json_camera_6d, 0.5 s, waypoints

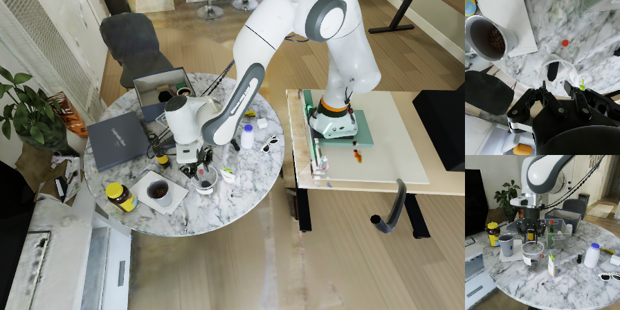R -124 74 907, 11 66 75, 70 -58 41, 51. Camera 967, 0 -54 -84
{"arm": {"position": [-0.124, 0.074, 0.907], "rotation": [-0.705, -0.480, 0.522, 0.701, -0.583, 0.411], "gripper": 0.051}}

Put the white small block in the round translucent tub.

{"arm": {"position": [-0.044, -0.050, 0.916], "rotation": [-0.263, -0.769, 0.582, 0.965, -0.222, 0.142], "gripper": 0.056}}
